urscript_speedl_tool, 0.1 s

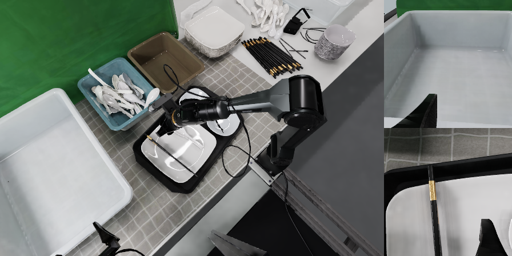R -85 664 318, -38 88 27, 70 9 71, 32. L -282 581 -51, -68 18 71, 73 2 69, 98. Camera 774, 0 91 41, 100 0 0

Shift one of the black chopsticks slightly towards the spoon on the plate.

speedl(in_tool([0.061, -0.158, 0.112, -0.07, 0.01, -0.27]), a=5) # right
rq_move(193) # right
speedl(in_tool([0.000, 0.000, 0.000, 0.00, 0.00, 0.00]), a=5) # left
rq_move(0) # left
